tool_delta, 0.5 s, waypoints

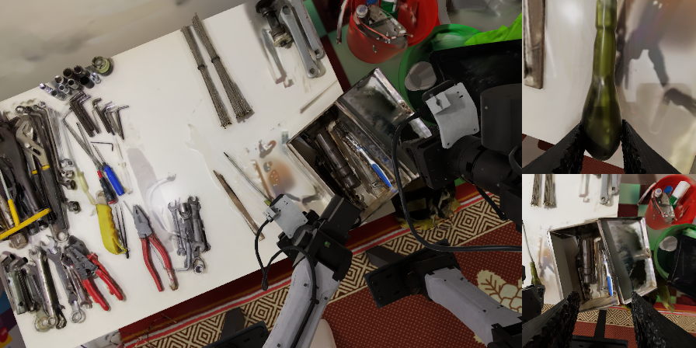R 254 588 94, -21 90 38, 89 1 46, 49. L 77 846 -67, -15 98 12, 72 3 69, 33. Camera 874, 0 100 7, 100 0 0

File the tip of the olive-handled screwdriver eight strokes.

R494450535498495500493 L572480439496529518467
